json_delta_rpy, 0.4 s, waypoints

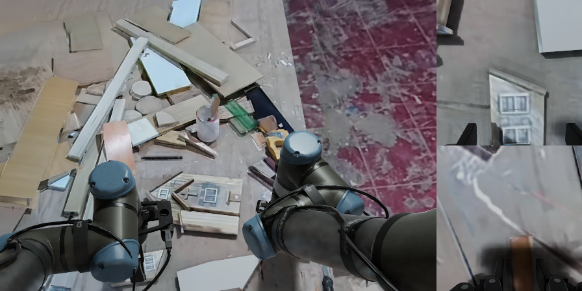R 438 -156 18, 1 0 -100, -25 -97 0, 35. L 346 173 49, -1 -5 -100, -99 -16 2, 87. Camera -113 3 990, 64 -1 -77, -1 -100 0

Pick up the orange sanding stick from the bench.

{"right": {"position": {"x": -1.3, "y": -0.6, "z": -1.6}, "rotation": {"roll": -0.2, "pitch": 0.1, "yaw": 0.5}, "grip": 0.00}, "left": {"position": {"x": 0.3, "y": -0.1, "z": -1.0}, "rotation": {"roll": 0.0, "pitch": 0.2, "yaw": 0.0}}}
